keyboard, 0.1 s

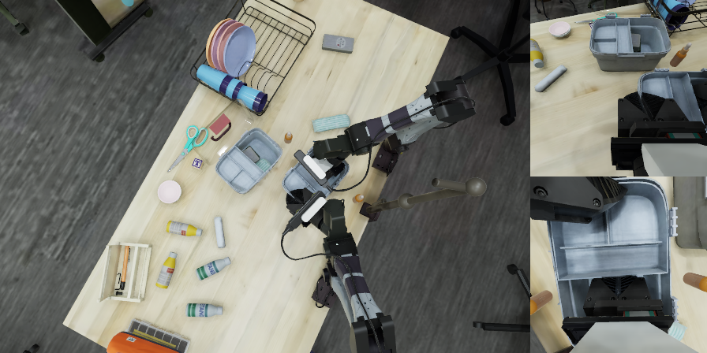R 166 1224 240, -37 89 -29, -67 -4 74, 0. L 76 1152 159, -61 51 60, 71 1 71, 4. Camera 1244, -1 98 19, 100 1 0

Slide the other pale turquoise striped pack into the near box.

R> d5 r10 w3 e1 l2 L> x4
